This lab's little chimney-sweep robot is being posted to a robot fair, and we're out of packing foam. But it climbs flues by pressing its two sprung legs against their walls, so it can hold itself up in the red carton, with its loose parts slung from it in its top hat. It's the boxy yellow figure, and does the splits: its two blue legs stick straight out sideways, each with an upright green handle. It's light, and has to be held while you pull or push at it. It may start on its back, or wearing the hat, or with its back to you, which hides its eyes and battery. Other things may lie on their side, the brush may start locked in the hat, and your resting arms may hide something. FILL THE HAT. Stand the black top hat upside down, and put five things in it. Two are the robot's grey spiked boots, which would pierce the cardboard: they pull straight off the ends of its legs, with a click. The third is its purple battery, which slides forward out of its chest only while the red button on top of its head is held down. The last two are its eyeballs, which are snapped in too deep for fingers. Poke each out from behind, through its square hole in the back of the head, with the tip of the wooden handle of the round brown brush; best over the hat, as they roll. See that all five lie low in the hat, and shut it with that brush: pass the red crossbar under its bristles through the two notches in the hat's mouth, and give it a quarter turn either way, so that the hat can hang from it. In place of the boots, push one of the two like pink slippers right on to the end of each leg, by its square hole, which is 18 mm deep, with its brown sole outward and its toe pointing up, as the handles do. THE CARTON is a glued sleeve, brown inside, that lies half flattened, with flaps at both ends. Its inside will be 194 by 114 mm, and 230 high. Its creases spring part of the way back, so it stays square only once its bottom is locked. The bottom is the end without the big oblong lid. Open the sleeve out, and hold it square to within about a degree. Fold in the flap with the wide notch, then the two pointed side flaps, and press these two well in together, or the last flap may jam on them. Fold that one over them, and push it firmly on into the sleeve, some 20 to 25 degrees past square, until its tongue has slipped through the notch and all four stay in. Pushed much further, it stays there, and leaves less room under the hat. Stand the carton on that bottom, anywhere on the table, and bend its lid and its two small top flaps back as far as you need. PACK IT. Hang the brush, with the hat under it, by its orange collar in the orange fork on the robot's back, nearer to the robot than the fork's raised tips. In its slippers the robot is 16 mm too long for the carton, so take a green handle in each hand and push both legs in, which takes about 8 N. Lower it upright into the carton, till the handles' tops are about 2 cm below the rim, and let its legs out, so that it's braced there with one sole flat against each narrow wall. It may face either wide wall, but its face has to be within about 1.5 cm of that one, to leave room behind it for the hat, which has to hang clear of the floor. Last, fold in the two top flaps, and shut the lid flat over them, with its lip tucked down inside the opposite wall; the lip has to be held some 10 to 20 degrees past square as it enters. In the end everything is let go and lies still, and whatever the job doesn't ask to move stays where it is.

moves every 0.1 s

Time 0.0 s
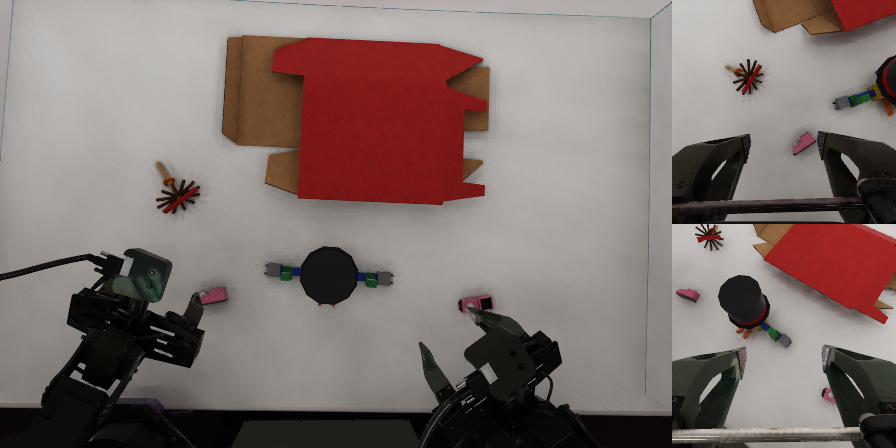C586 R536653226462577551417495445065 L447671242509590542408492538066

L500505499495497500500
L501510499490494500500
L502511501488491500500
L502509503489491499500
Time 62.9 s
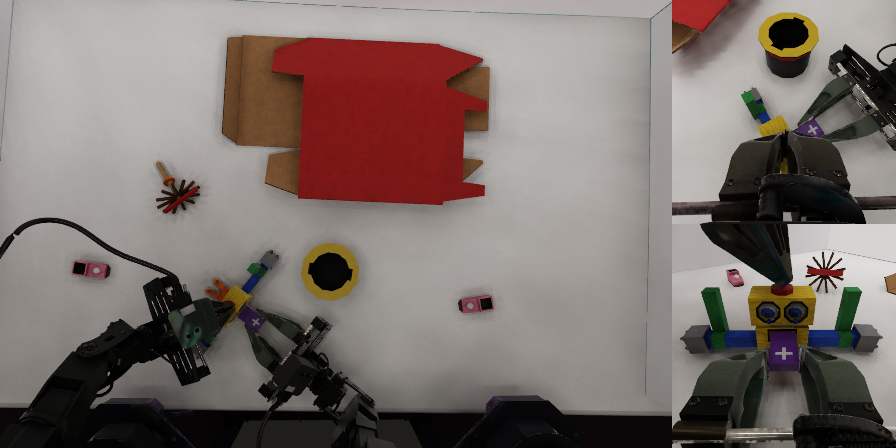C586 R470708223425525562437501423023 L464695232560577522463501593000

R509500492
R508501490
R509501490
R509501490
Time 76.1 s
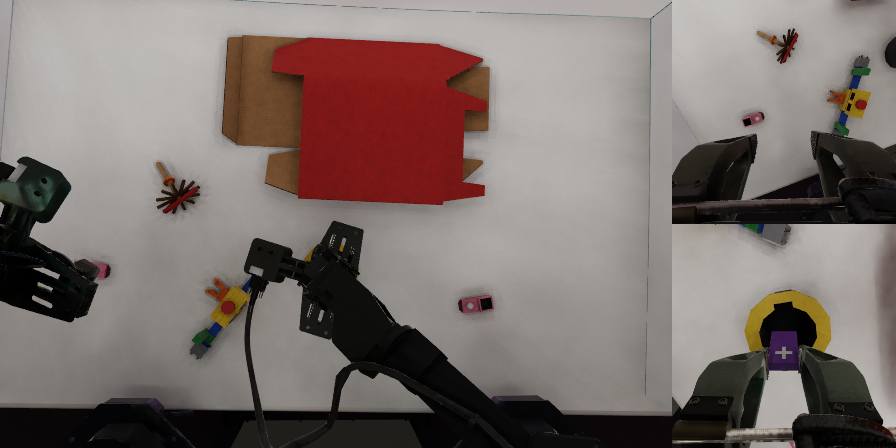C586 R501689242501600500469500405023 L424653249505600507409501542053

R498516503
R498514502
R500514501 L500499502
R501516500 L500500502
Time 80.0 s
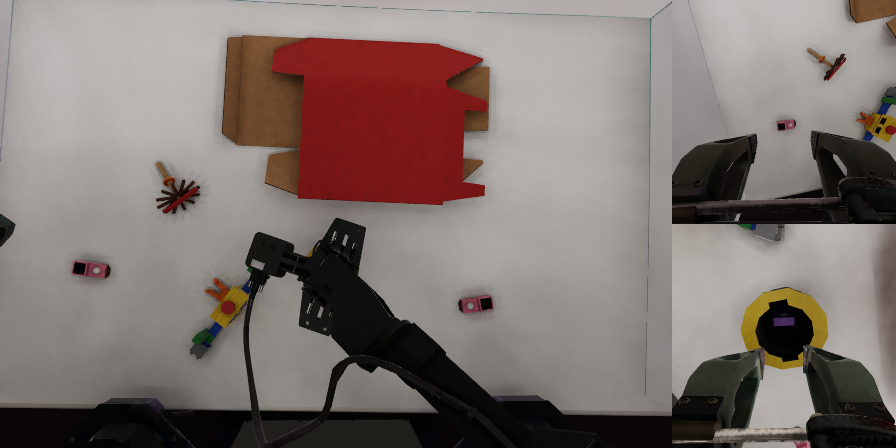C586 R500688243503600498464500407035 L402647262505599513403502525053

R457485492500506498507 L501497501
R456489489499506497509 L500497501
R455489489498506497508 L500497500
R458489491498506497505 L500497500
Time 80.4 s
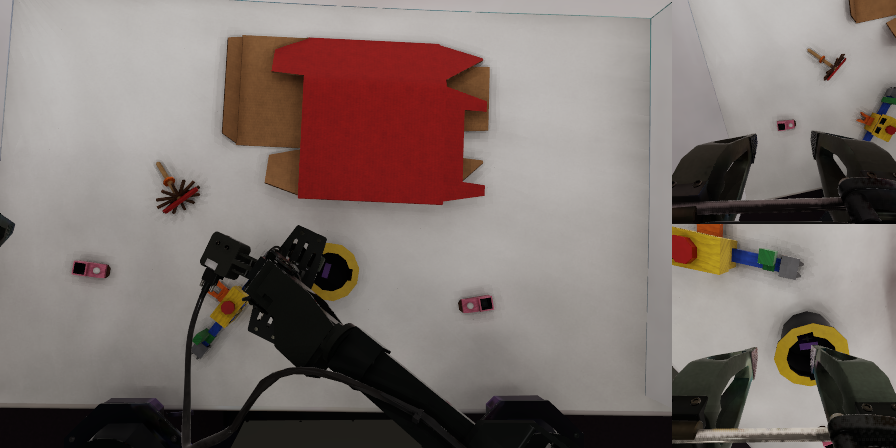C586 R487686239509600496455500410046 L402646262505599513403502525053

R457489490498507497509 L501497501
R455489489498507497508 L501498501
R457488488499506498505 L501498500
R457490487498506498509 L500497500
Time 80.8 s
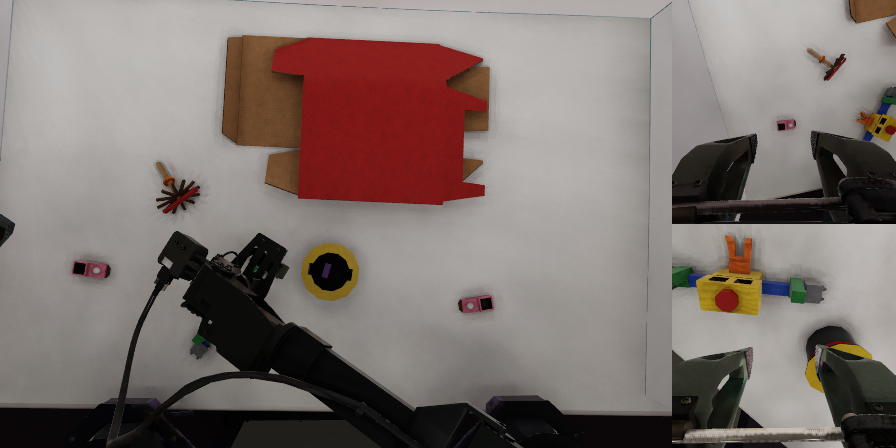C586 R474684236514599492446500416055 L402646262505599513403502525053

R457489488498507498509 L500498500
R460490489499506498505 L500498500
R468496491499505499500 L501497501
R474502491499503500500 L501497501
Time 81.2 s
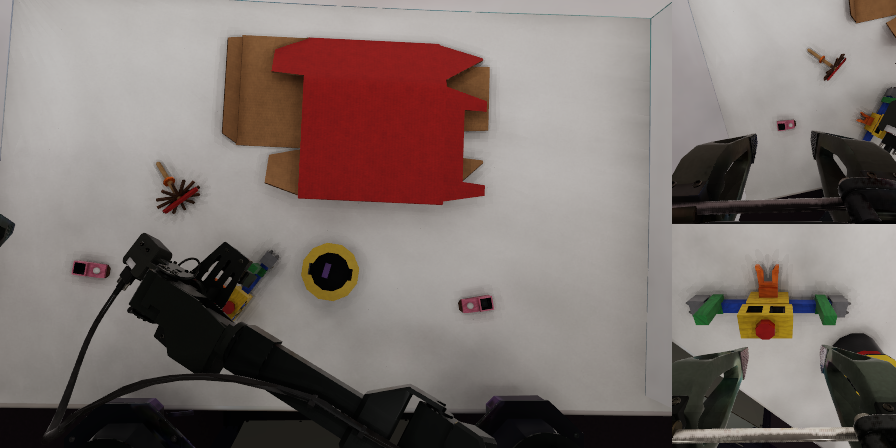C586 R463685233518598488439501421062 L402646262505599513403502525053

R480503493 L501497501
R487502496 L500497500
R490501496 L500498500
R493501497 L500498500
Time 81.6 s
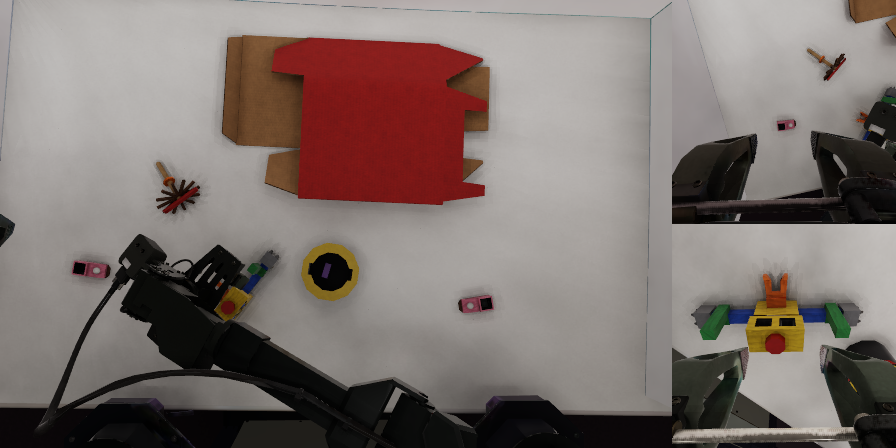C586 R460689233518598487438501422062 L402646262505599513403502525053

R494501497
R495501496 L501497501
R496503495 L501498500
R496503495
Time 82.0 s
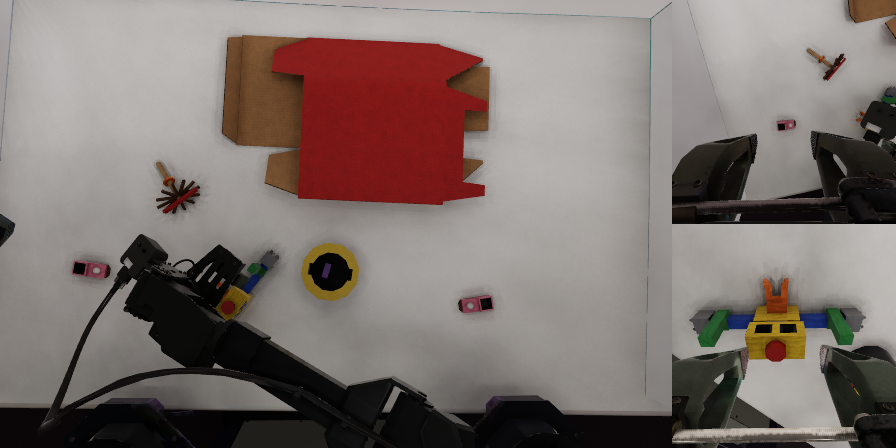C586 R460691233517598487438501422062 L402646262505599513403502525053

R496501495
R496498496
R496495496
R496495496
R496495496
R495495496
R496495496
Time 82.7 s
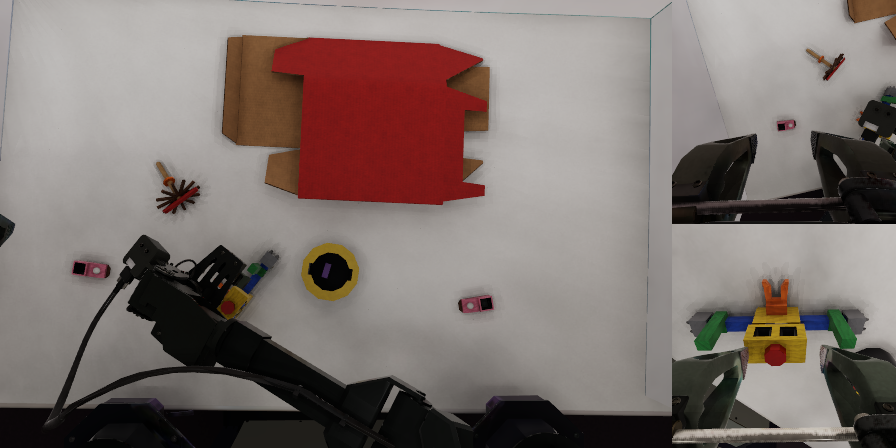C586 R460692233517598487438501422062 L402646262505599513403502526053

R496494496
R496494496
R496494496
R495494496
R496494496
R496494496
R496494496
R495493496
R495493496
R495493496
R495493496
R495493496
R496494496
R495493496
R495493496
R495493496
R495493496
R495493496
R495493497
R495493497
R495493497
R496496496501499501485
R497499496500499500485
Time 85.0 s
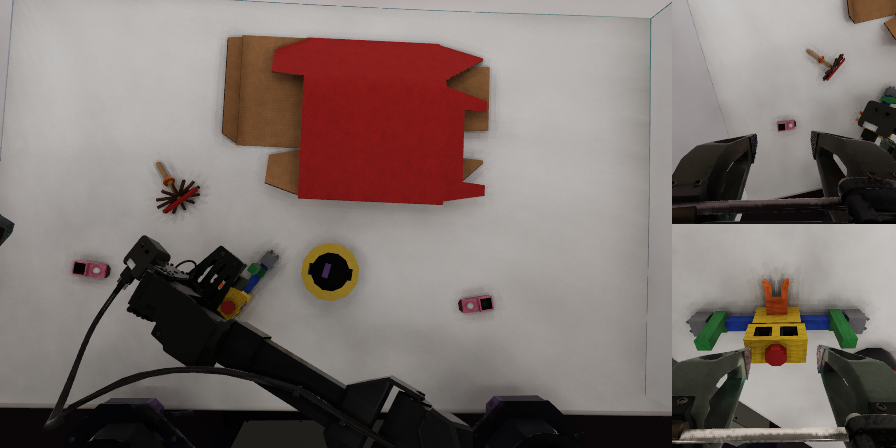C586 R460693232518598487438501422052 L402646262505599513403502526053

R497501496500498501491
R498503496
R498501497501499501517
R498499497500499501517
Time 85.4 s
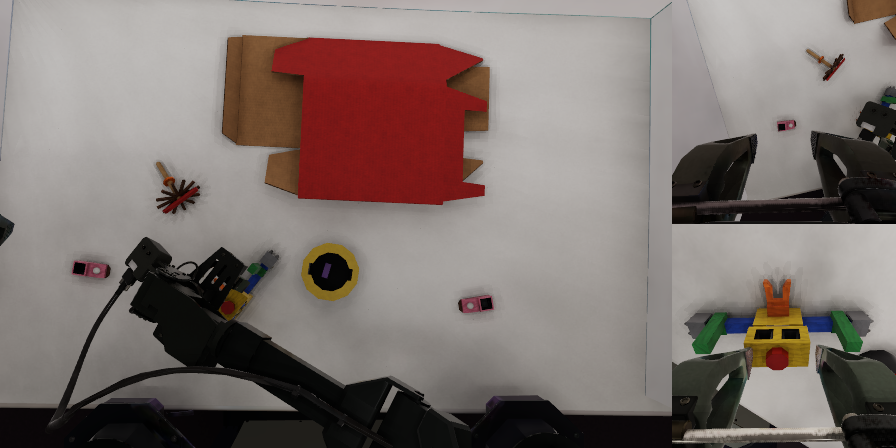C586 R460694232517598487438501422058 L402646262505599513403502526053

R498497497500499500510
R497496497
R498497498
R496496499
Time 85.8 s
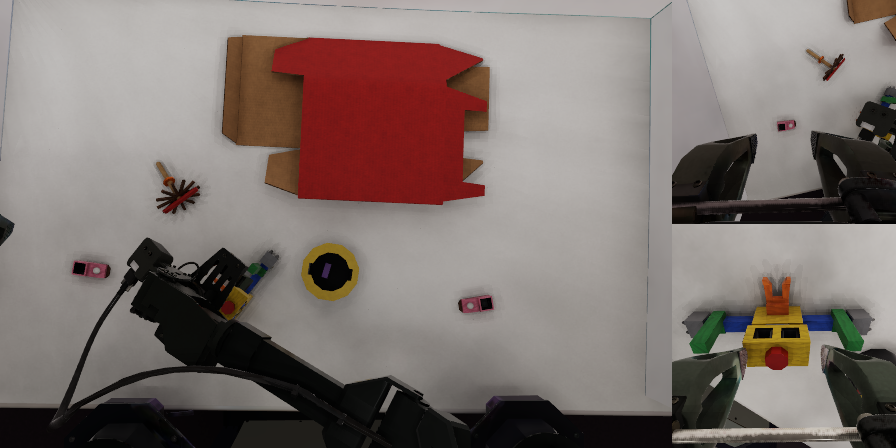C586 R460695232519597487438501421064 L402646262505599513403502526053

R496496498
R496495499
R496495498
R496495498
R496495498
R496495498
R496495499
R495495498
R496495498
R496495499
R496495498
R495495498
R495495498
R496495499
R497495500
R497495500
R497495500
R497495500
R497495500
R497495500
R497495501
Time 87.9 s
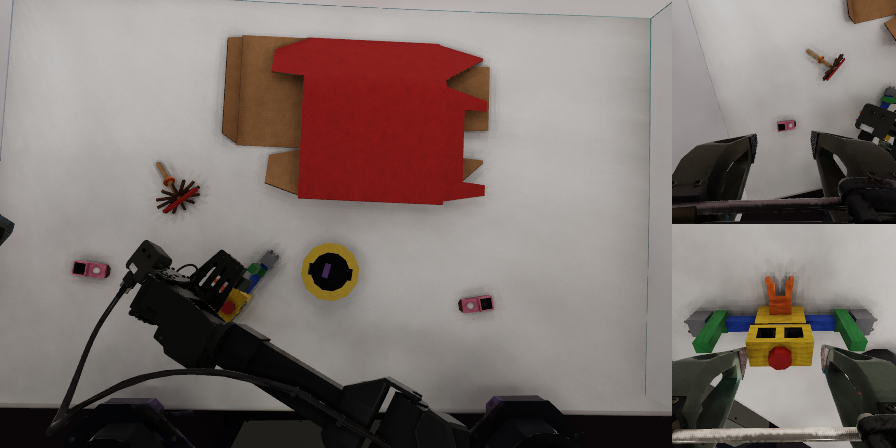C586 R460695231519597487438501421064 L402646262505599513403502526053

R498496502
R498496501
R499497500
R499498500
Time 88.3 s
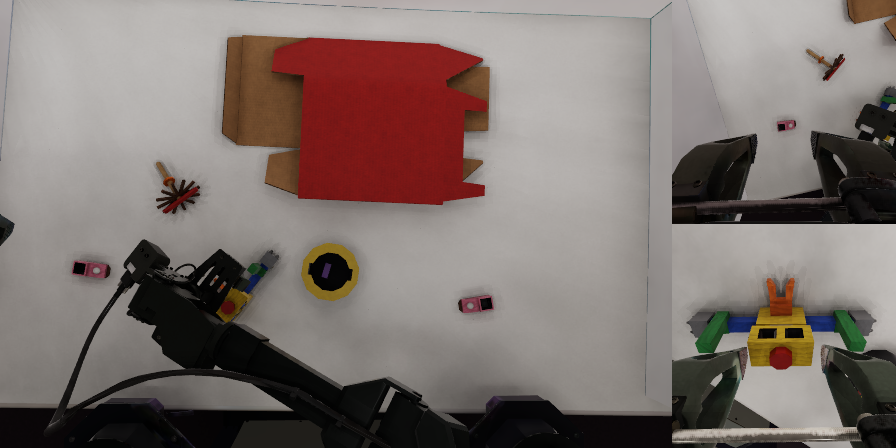C586 R459694231518598487439501421064 L402646262505599513403502526053

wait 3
R501502500
R501504499
R501506499
R503508498
R504511497
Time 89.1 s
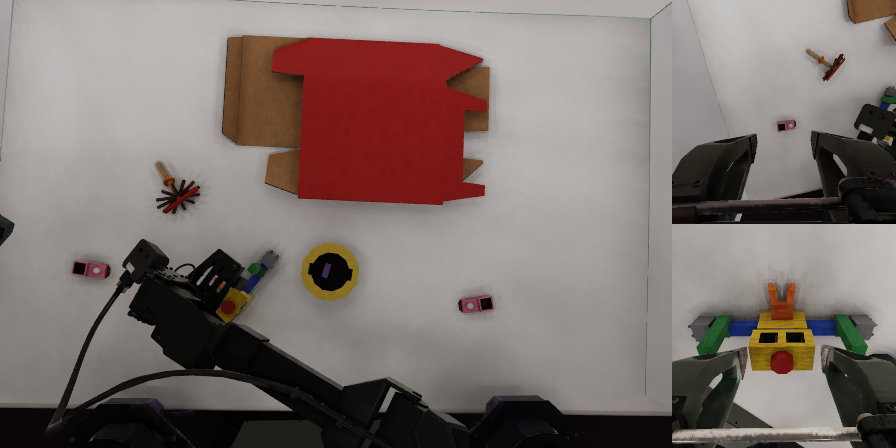C586 R459695231516598488438501421064 L402646262505599513403502526053

R505511497
R505511496
R506513496
R505512497
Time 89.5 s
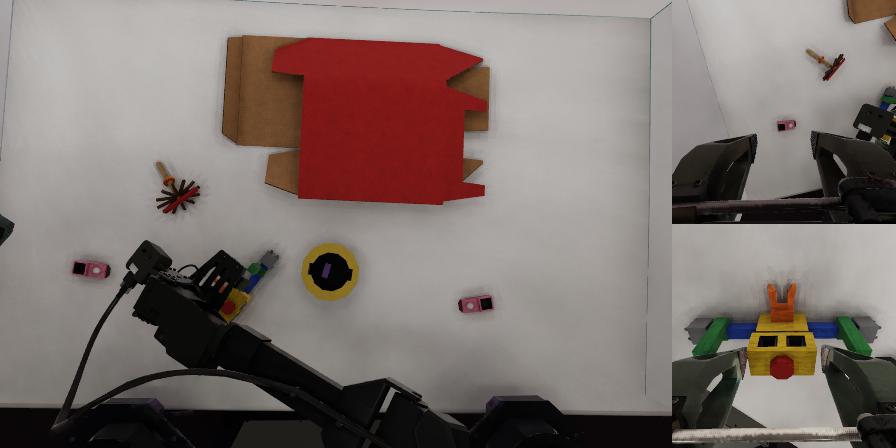C586 R459697231516598488438501421064 L402646262505599513403502526053

R505513496
R505514496
R506514497
R506512497
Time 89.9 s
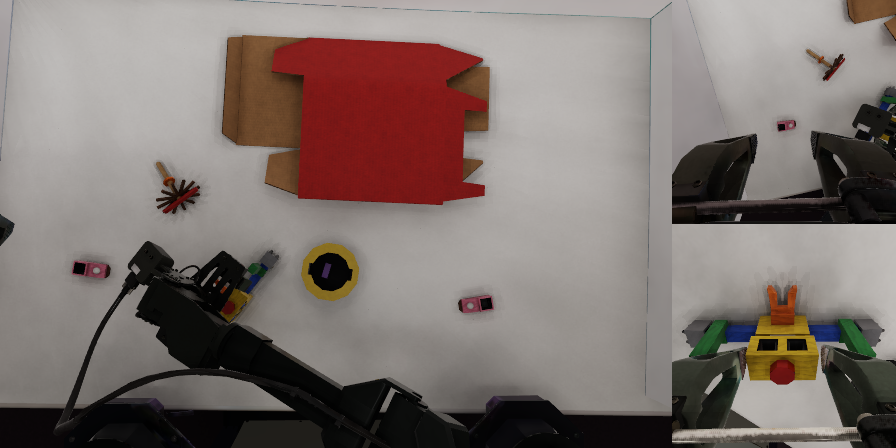C586 R459698231515598488438500421064 L402646262505599513403502526053

R506511497
R506510497
R506510497
R505509497
R506510497
R506510497
R506510497
R505509496
R505509497
R506510497
R506509497
R505509497
R506509497
R505509497
R506509497
R506509497
R505509497
R506509497
R505509497
R505509497
R505509497
R505509497
R505509497
R505508497
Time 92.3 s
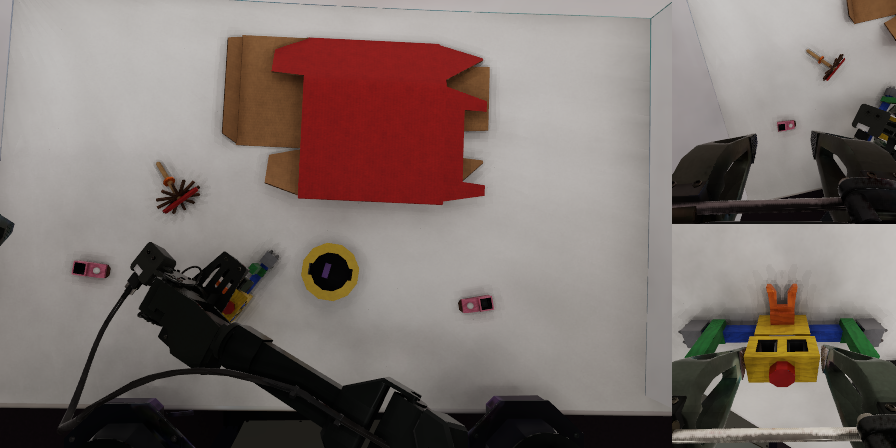C586 R460700231517598488439501421064 L402646262505599513403502526053

R503506498500499499460
R502503500500500500460
R502503500500500500460
R501502500500500500460
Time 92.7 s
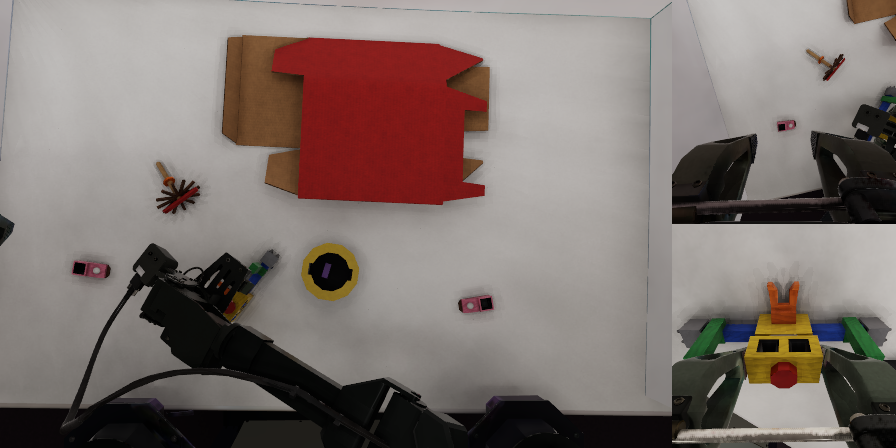C586 R460700230517598488439501421059 L402646262505599513403502526053

R502503500500500500460
R502503500
R501503500
R501502500
R501503500
R501503500
R501487500
R502473500
R501465501
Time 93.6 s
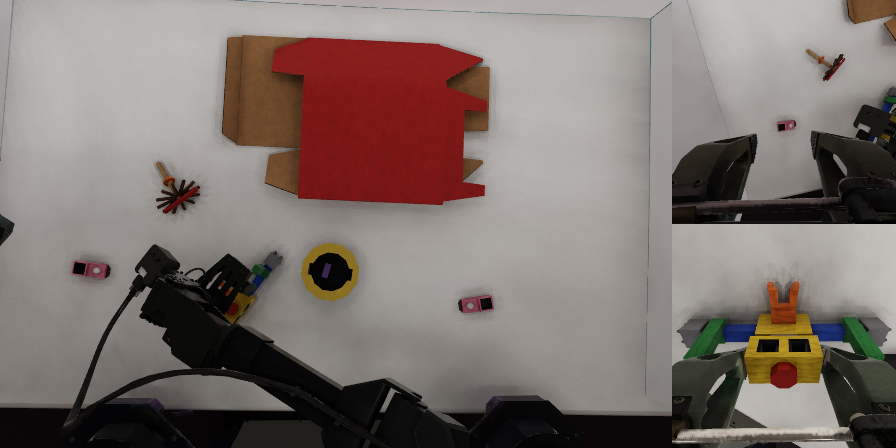C586 R462698229520597486439501421059 L402646262505599513403502526053

R497454502502501503490
R495446503504502506490
R494456503504502506490
R495467502507504509490
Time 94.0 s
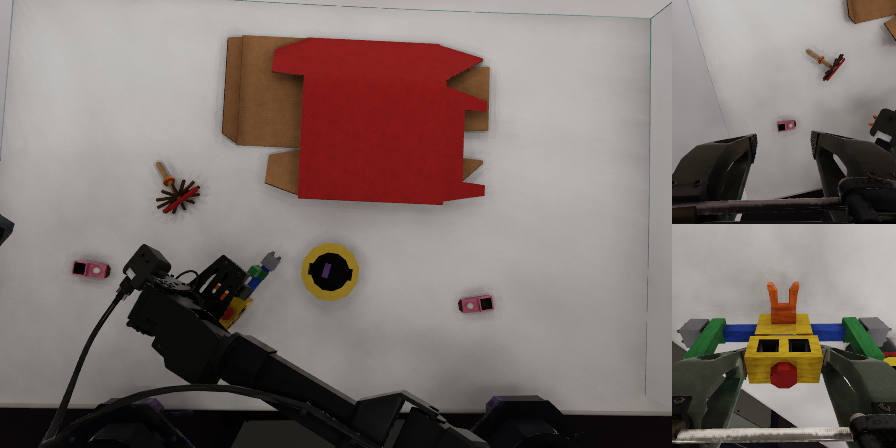C586 R462687229517598488437501422059 L402646262505599513403502526053

R498476501509507511490
R499479500512509515490
R500482499513510516490
R500486499512510518490
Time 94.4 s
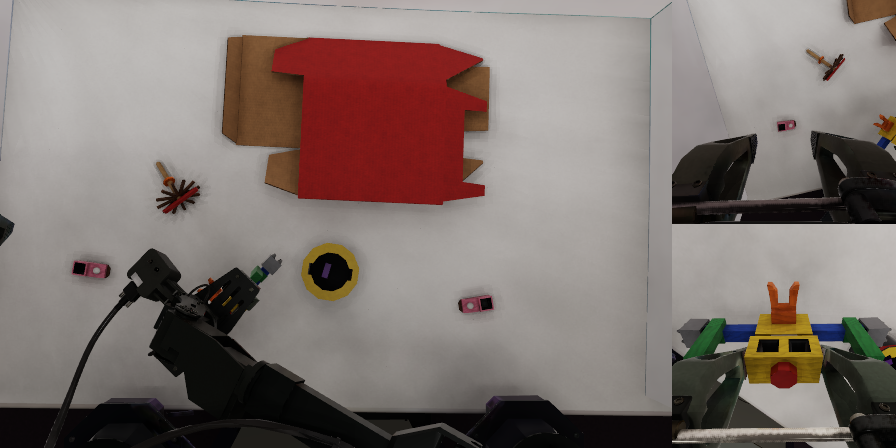C586 R462684229501600500429501430059 L402646262505599513403502526053

R500486499512510519490
R501487500511510520490
R500487498510509520490
R500488499508509521490
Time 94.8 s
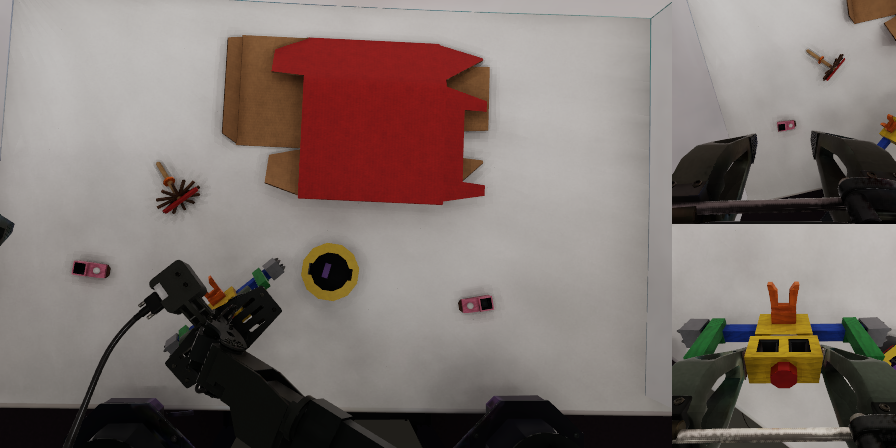C586 R463682228481597513421493439059 L402646262505599513403502526053

R501489499507508521490
R501490499506508521490
R501490499505508522490
R501490498504507522490
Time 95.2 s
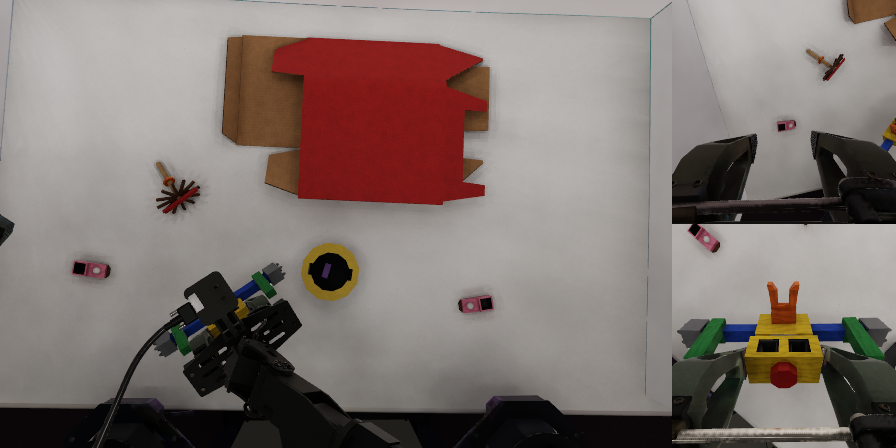C586 R464680227460589523418476447059 L402646262505599513403502526053

R501490498503507522490
R501490498502507523490
R502491499501506523490
R503492500499506523490
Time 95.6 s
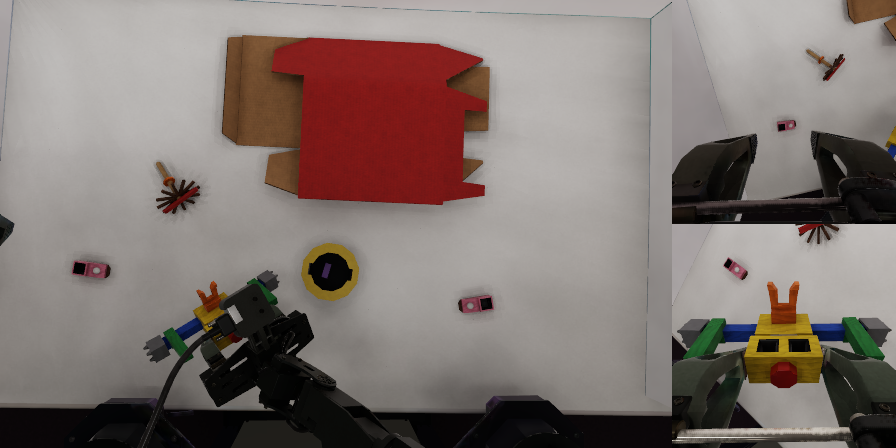C586 R464678224440575528423456453059 L402646262505599513403502526053

R504492502498507522490
R504491502496505522490
R504492501496503522490
R504493500496503522490
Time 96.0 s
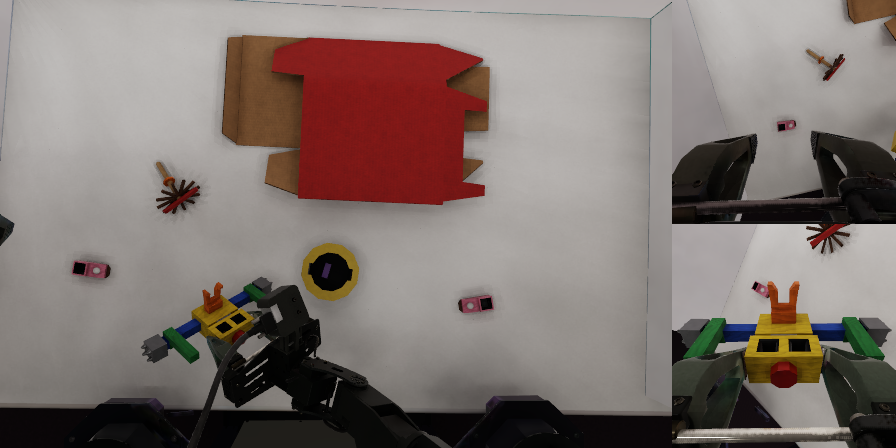C586 R465676224424559529435434462059 L402646262505599513403502526053

R504493500495503522490
R505496500492503520490
R506500500491503519490
R506502500490502519490
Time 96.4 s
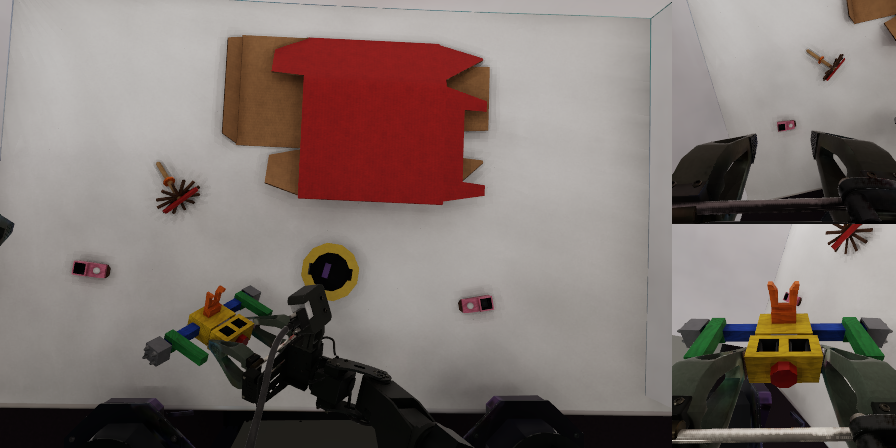C586 R466673223412540527453416472059 L402646262505599513403502526053

R506502499490502519490
R506501499489501519490
R506501499489500518490
R507501499488500517490
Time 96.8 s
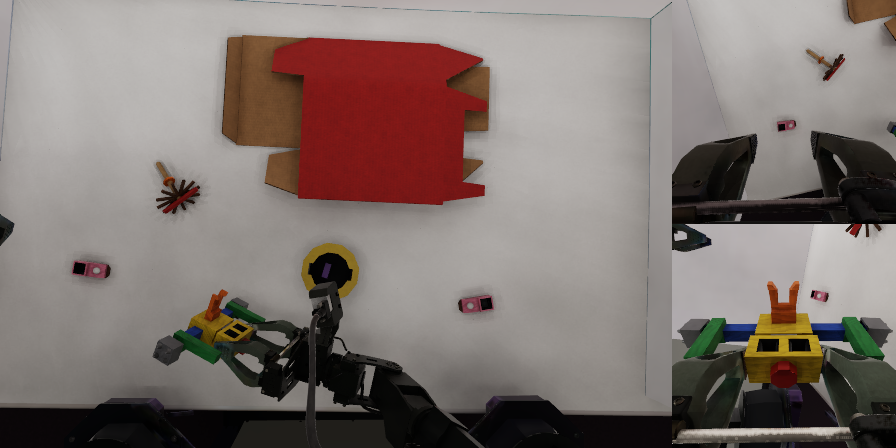C586 R467672222405521524475404485059 L402646262505599513403502526053

R507501499488499518490
R508502498488499517490
R508502498488499517490
R506502499492499511490
